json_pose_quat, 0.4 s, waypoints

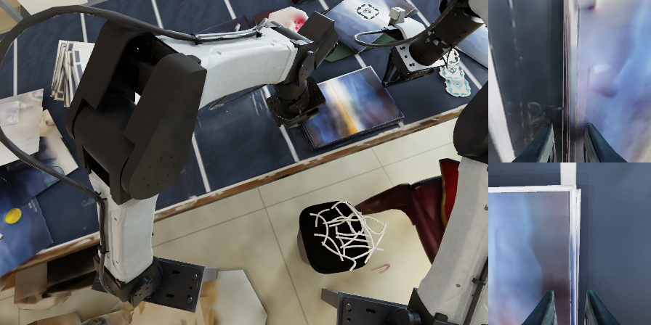R 492 -209 39, 1 27 -96, 48 -84 -23, 22. L 379 -21 24, 12 -21 -97, 48 -84 24, 22. Camera 58 1 562, 34 15 -93, 17 -98 -9
{"right": {"position": [0.492, -0.209, 0.039], "rotation": [0.130, -0.960, -0.246, -0.036], "gripper": 0.022}, "left": {"position": [0.379, -0.021, 0.024], "rotation": [0.118, 0.959, 0.255, 0.033], "gripper": 0.022}}

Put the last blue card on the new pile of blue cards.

{"right": {"position": [0.480, -0.208, 0.077], "rotation": [0.137, -0.962, -0.234, -0.033], "gripper": 0.064}, "left": {"position": [0.371, -0.008, 0.084], "rotation": [0.111, 0.962, 0.244, 0.051], "gripper": 0.064}}
